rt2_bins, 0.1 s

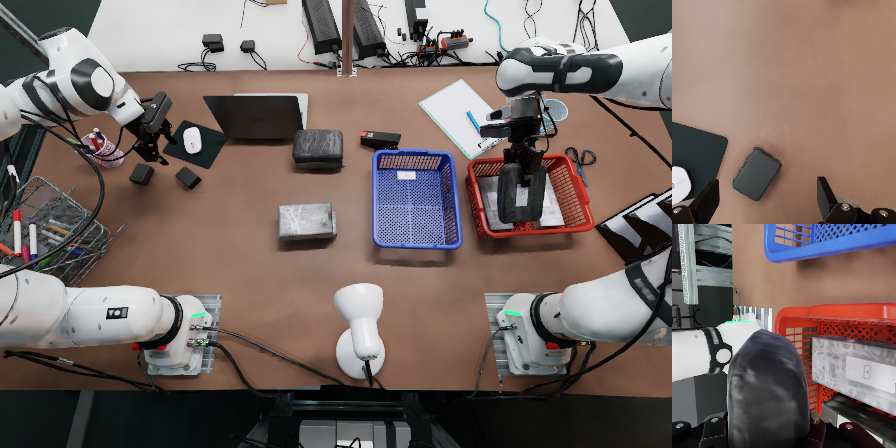R 363 -479 187, -80 -10 -60, 60 2 -80, 50. L 478 558 183, -18 -15 -97, -98 7 17, 81. Camera -11 34 933, 32 2 -95, 0 -100 -2

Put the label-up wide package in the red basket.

0 126 128 120 128 129 127 226 128 130 123 129 125 119 19
